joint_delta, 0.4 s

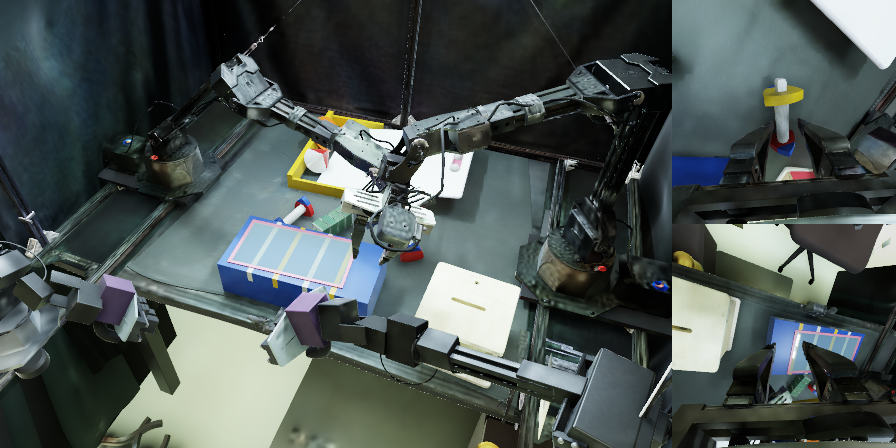R joints 28 0 12 11 59 -83, -233 -114 174, -29 18 -94, -27 93 27, 40. L joints -6 46 -34 17 65 -136, -21 -136 35, 24 -24 -94, 50 -80 33, 36. Camera -799 -279 800, 68 27 -68, 37 -93 0

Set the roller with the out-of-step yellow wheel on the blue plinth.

R500500500500500500499 L501512500503498502499
